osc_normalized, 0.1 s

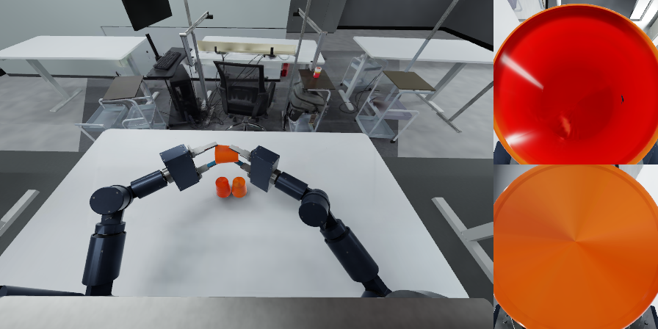R 548 44 232, 57 82 0, 1 0 -100, 57. L 550 111 231, 57 -82 -1, 1 -1 100, 82. Base. Head 0 52. Camera 153 0 675, 62 0 -79, 0 -100 1

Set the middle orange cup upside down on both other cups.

[0.002, -0.030, -0.011, -0.035, -0.018, 0.018, 0.67, -0.006, 0.108, 0.001, 0.000, 0.000, 0.000, -0.77, 0.000, 0.000, 0.000, 0.000, 0.000]
